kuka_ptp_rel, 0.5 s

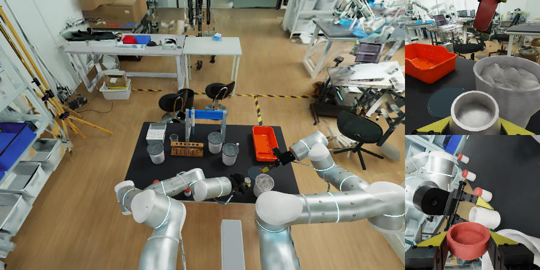R joints -100 88 -32 97 -25 0 33, 577 -292 212, -35 83 -43, 47 -24 -85, 42. L joints 43 64 46 115 147 57 -103, 544 -199 121, 42 -75 -50, -88 -48 -1, 41. Camera -98 51 1269, 67 2 -75, 4 -100 0

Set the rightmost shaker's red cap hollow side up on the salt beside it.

R: PTP_REL {A1 7.67, A2 18.47, A3 3.23, A4 12.64, A5 -16.64, A6 17.01, A7 -36.71}
R: GRIP(25.0)
L: PTP_REL {A1 -6.47, A2 7.46, A3 2.55, A4 -0.79, A5 14.05, A6 -2.38, A7 -6.05}
L: GRIP(25.2)
